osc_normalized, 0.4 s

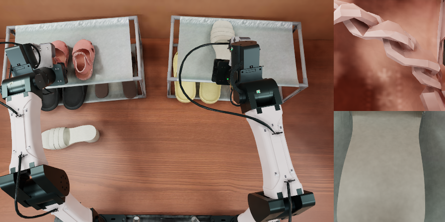R 494 -184 287, 65 -3 -76, -5 -100 0, 72. L 510 383 210, 57 5 -82, 9 -100 0, 53. Camera 152 6 969, 28 0 -96, 1 -100 0

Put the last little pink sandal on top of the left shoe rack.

[-0.135, 0.233, -0.025, -0.031, 0.017, 0.220, -0.92, 0.000, 0.001, 0.013, 0.005, -0.006, 0.000, -0.55]
